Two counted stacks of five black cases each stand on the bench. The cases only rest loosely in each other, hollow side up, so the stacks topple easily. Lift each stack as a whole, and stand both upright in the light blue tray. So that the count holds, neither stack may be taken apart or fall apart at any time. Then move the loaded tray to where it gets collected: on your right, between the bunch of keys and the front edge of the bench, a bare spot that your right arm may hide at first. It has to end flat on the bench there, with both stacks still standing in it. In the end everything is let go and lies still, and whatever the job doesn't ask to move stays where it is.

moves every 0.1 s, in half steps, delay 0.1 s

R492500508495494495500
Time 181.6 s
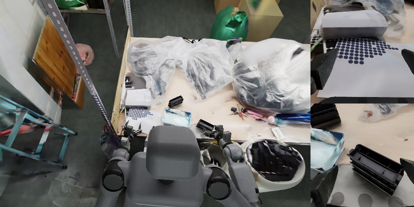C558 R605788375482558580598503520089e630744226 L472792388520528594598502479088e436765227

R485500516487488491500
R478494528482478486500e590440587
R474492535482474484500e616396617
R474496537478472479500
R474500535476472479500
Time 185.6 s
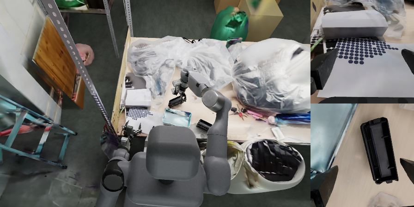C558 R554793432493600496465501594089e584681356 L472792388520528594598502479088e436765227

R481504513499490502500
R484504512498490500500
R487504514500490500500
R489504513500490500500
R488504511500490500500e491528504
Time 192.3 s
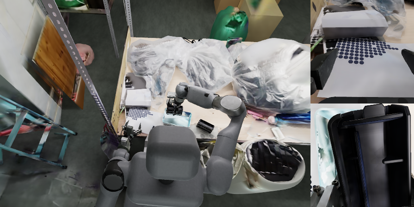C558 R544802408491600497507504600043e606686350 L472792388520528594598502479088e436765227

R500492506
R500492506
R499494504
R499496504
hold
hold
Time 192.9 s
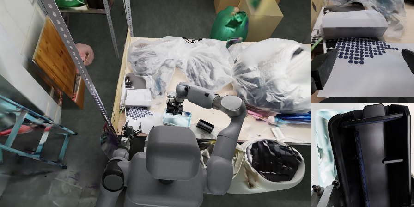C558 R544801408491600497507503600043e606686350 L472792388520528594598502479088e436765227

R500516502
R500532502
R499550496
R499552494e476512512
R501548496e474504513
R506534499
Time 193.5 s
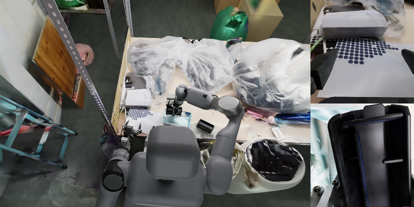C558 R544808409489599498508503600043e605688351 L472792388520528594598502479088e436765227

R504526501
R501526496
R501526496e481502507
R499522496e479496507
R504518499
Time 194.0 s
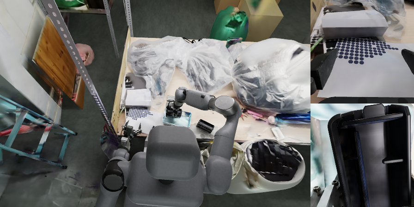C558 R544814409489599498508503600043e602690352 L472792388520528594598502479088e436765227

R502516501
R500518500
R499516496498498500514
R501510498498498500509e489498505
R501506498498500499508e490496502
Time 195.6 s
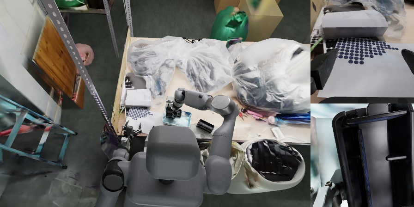C558 R544818408491600497507504600051e599689353 L472792388520528594598502479088e436765227

R501436506502500501505
R501414506502500501505
R500392506502500501508
R498384509502500501506e502420477
R518408500502504501506e516428471
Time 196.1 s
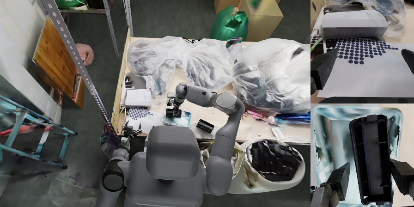C558 R545801408490599496507505600058e602679350 L472792388520528594598502479088e436765227

R543438491504508501500
R562474476502512501500
R567492473502512501500e549470463
R566500467500514502500e542472463
R568500469500514502500
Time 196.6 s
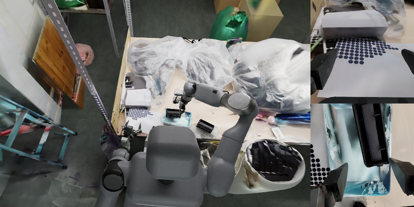C558 R554791405489599499514503599062e609669343 L472792388520528594598502479088e436765227

R569500470502514501500
R569500470502514501500
R566500469501514504500e537474458
R567500471501514504500e531472457
R571500470502512501500
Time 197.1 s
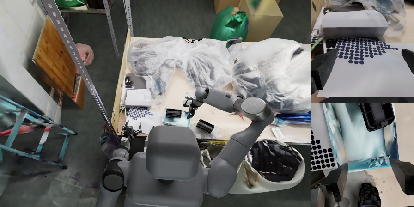C558 R572792397487599501527502596062e621665333 L472792388520528594598502479088e436765227

R566500469502514501500
R566500469502514501505
R567500471502514501505e530482455
R567500471503514503500e526480454
R567498471503514503500
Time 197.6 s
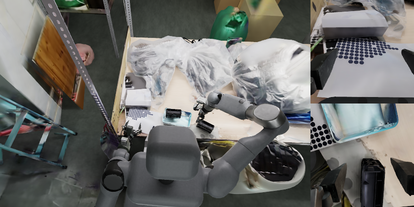C558 R589792390486599504538501592066e630662322 L472792388520528594598502479088e436765227

R561500472501514504500
R550500479500510502500
R539498482502508501500e510488473
R520498491e497482488
R518498491500504500500
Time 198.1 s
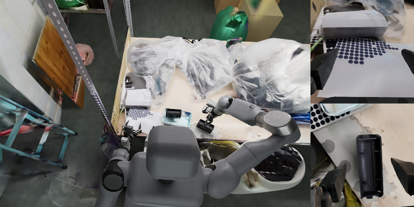C558 R602793385485599507547501588067e636660313 L472792388520528594598502479088e436765227

R519498493500504500500
R518498491
R517498494502504501500
R511498493e496488493
R511498495502502501500e493484496
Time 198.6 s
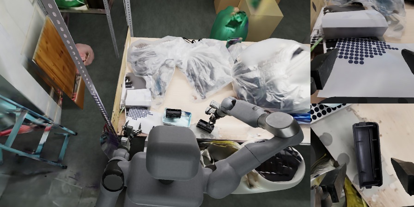C558 R606793383485599507549501587067e636659311 L472792388520528594598502479088e436765227

R513498495500502500500
R511498495
R506498499
R502498501
R501498504
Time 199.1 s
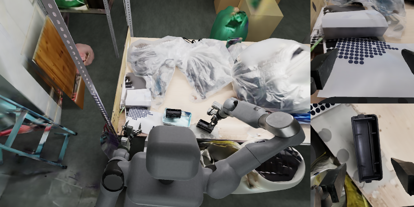C558 R609793381485599507550501586067e636658310 L472792388520528594598502479088e436765227

R500498502
R500498502
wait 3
R505520495
R512540491
R513564486
R512572489
R504548491
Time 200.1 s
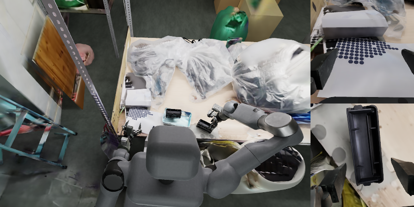C558 R611801380485598508550500586067e637661312 L472792388520528594598502479088e436765227

R501542496
R501544504
R501548498
R500530498
R498524500e505520505
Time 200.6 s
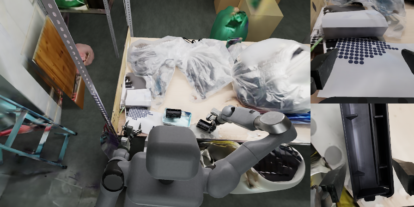C558 R611811379485599508550501586067e637668317 L472792388520528594598502479088e436765227

R497522503e505520505
R500524500
R500520500
R500518502
R499518502
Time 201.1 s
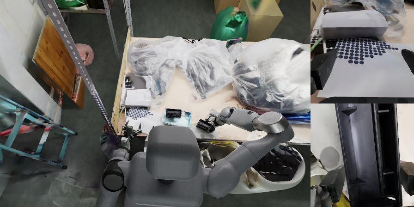C558 R611816379485599508550501586067e638671318 L472792388520528594598502479088e436765227

R499518502
R498516500
R498508500500502500460
R499504502500502500460
R499502502502500500460
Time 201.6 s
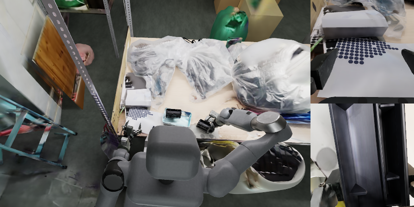C558 R611819380485598508551501586050e638673320 L472792388520528594598502479088e436765227

R500502500500500500460
R500502498500500500460
R500502498500500500460
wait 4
R500488498
R500474498
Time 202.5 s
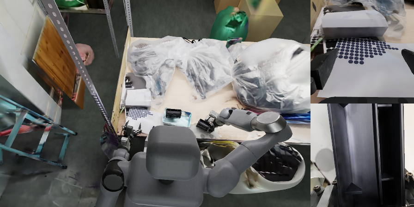C558 R611819380485598508551501586043e638673319 L472792388520528594598502479088e436765227

R500446502
R499428504
R490412509
R479406507
R462420512500492502490e492460477
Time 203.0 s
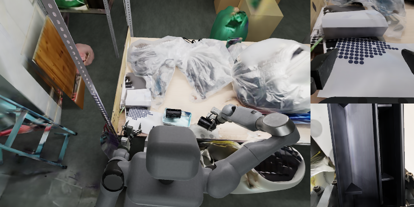C558 R610805379485599508551501586043e638666314 L472792388520528594598502479088e436765227

R450440513500486502490
R437462514500482500490
R431474513500480500490
R428486510500480500490
R428494508500482500490
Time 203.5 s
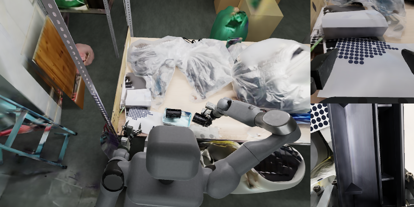C558 R597794382483598506540502592043e634659314 L472792388520528594598502479088e436765227

R426498508498482500490
R426496510498482500490
R428496510498482500490
R429496512500482500490
R454498507500490500490
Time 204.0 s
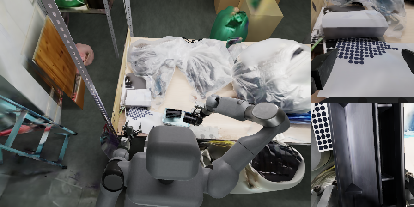C558 R580793383483598502526503597043e626658323 L472792388520528594598502479088e436765227

R460496506500490502490
R461496508500490500490
R455496509500488500490e463490526
R473498507500494500490e471490517
R481498505500496500490
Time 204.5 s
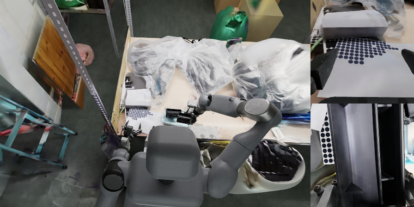C558 R569793385482598500518503598043e620657329 L472792388520528594598502479088e436765227

R483498504500496500490
R477498506500494500490
R479498505
R481498505500496500490
R483496504500494500490
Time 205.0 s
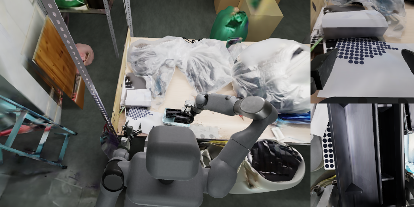C558 R565793385482598499514503599043e616656331 L472792388520528594598502479088e436765227

R484496504
R484496504
R490498502
R497498503
hold
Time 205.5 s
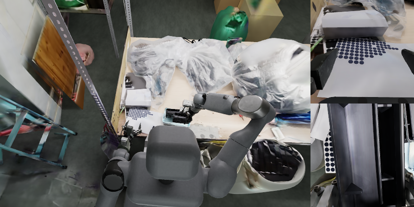C558 R562793385482598499512503599043e615657333 L472792388520528594598502479088e436765227

hold
R501506514
R504512524
R505532528
R505548528
R504562517
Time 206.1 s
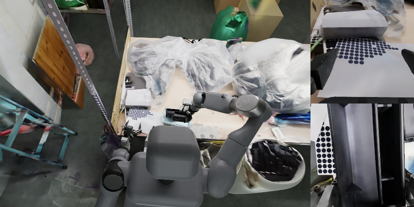C558 R563797390482598499512503599043e613659335 L472792388520528594598502479088e436765227

R502562510
R500540502
R500534502e505532513
R500534506e507534513
R501538504
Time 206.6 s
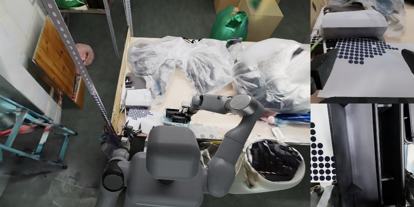C558 R563808392482598499512503599043e612668341 L472792388520528594598502479088e436765227

R503528503
R500522502
R499518502
R498518500
R499516502
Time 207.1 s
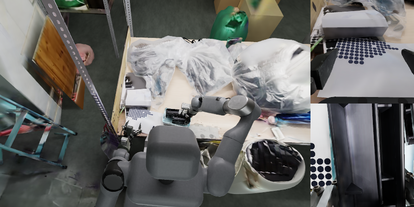C558 R564814393482598499512503599043e612673343 L472792388520528594598502479088e436765227

R498516500
R499516502
R499512502
R499504502500498500514
R498500500500498500509
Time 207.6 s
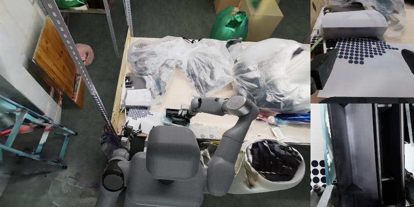C558 R564817393482598499512503599043e611675344 L472792388520528594598502479088e436765227

R500500498500498500507
hold
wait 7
R500486502
R500470502
R501440506500500500505
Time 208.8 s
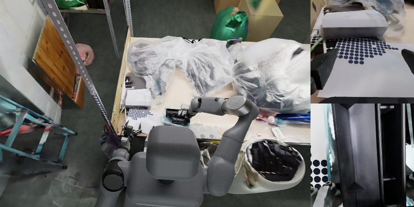C558 R564816393482598498511504599051e612674343 L472792388520528594598502479088e436765227

R503422505500502500505
R502402510502502501508e525450461
R502392508502502501506e528448456
R484410510504510501500
R471436509506520500500
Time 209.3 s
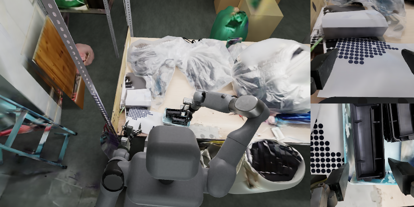C558 R564796393482598498513504599059e615664337 L472792388520528594598502479088e436765227

R461470501507528502500
R459488502509534502500
R456498497507536502496e488488501
R453502493507536502500e477484506
R460502496508534498494
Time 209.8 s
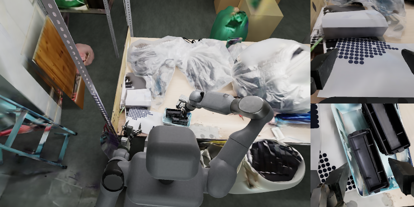C558 R555790394481598509538499593059e616660334 L472792388520528594598502479088e436765227

R457502494506534500500
R451502494507534502495
R452506491506536500500e449480519
R451504492506534500495e431470521
R460502498508532498500
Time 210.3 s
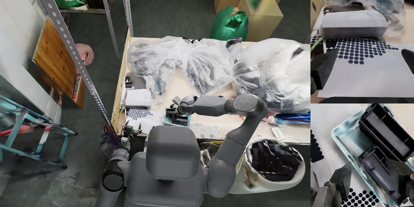C558 R543791394486596522570494571051e609658337 L472792388520528594598502479088e436765227

R460502498506534500495
R453504495506534500500
R451504494506534500500
R449504494507534502500
R450504496507534502495e488552534
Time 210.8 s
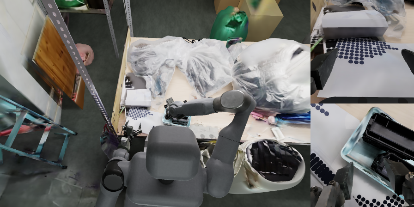C558 R534791395494595532589490544046e597658343 L472792388520528594598502479088e436765227

R451506494506534500495e495570538
R461506491501522504500
R464504495503518503500
R471502501504524501500e498556523
R468504496502520501500e502570526
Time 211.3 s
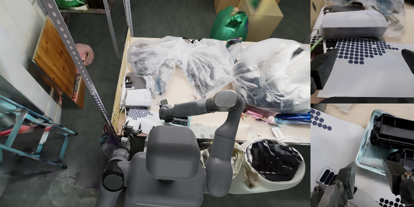C558 R526791394503593538597488520042e594667349 L472792388520528594598502479088e436765227

R474506494499512504500
R481502499501512504495
R486502501502514501495e505552513
R481502499502512501500e508566515
R478506495501514504500
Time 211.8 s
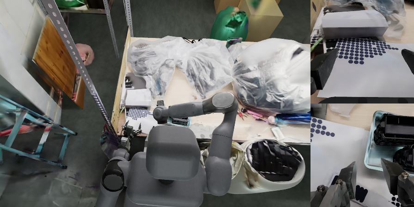C558 R522791394507591540599489508038e594679353 L472792388520528594598502479088e436765227

R481504497500514502500
R483502498500512500500e497552511
R489502499e506548507
R492506494
hold
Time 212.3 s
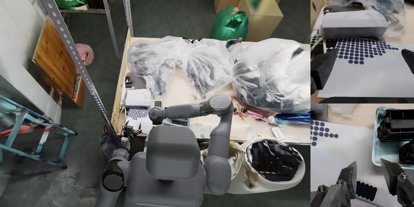C558 R518792394510591540599490499037e593689355 L472792388520528594598502479088e436765227

hold
hold
R508518508499510494500
R514536513500518490500
R515556517498524484500e452570516
R518566516497528480500e446586515
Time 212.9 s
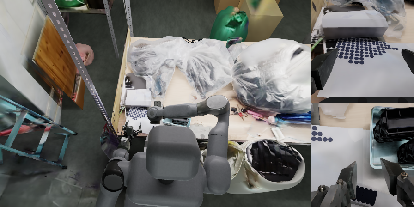C558 R521796396518590539598485490037e589692356 L472792388520528594598502479088e436765227

R503548505496520491500
R500538506498508499492
R508534515500504500492
R512540514500502498494e501540498
R508526506e501534498
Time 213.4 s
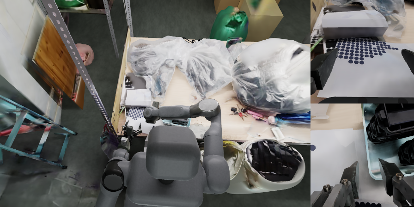C558 R523807400528589535595478479030e583704358 L472792388520528594598502479088e436765227

R504524501498500500492
R506520507500500500493
R508520506500500500495
R507518504
R505516505
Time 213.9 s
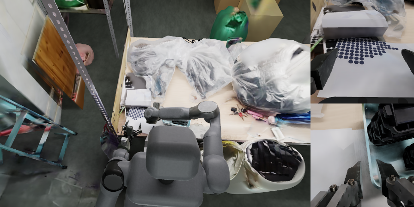C558 R525812401528589535595478479023e584709357 L472792388520528594598502479088e436765227

R505516505
R507516504
R505514503e503518497
R504508501500500498477e503516497
R501504498498500500477
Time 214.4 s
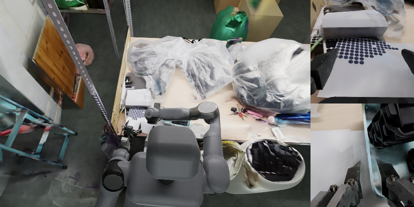C558 R526815402529589535595478479019e584711357 L472792388520528594598502479088e436765227

R498500500498500500485
hold
hold
hold
hold
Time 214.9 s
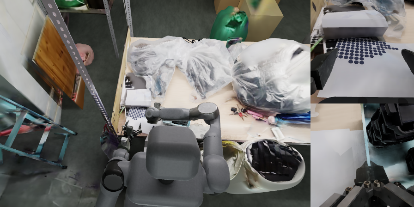C558 R526815402529590534595478478004e584712357 L472792388520528594598502479088e436765227

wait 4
R500498500
R500492500
R500486500
R502480501
R505476505
R513478503
R517482502504500499497
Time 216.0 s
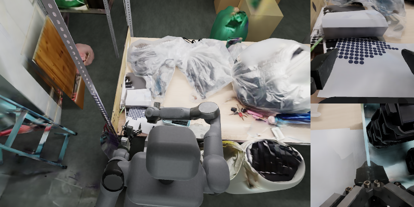C558 R526812401529590533595478479004e585711357 L472792388520528594598502479088e436765227

R524490498
R529494499
R538496497504500499497
R544496495
R551496491504498499497
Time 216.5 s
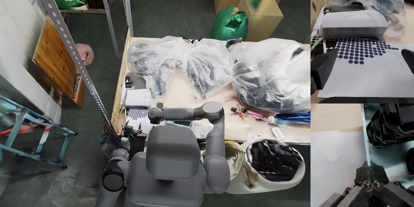C558 R530811400529589535595478479004e590709356 L472792388520528594598502479088e436765227

R554496493
R555496490
R557496490e542468487
R559496489502498500497e542464485
R562494491
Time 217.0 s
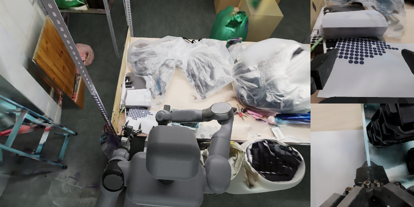C558 R543811396528589536595478480004e601706353 L472792388520528594598502479088e436765227

R562496491
R560496491502498500497
R559496489
R559496489e540470478
R559496489501498498497e538468478
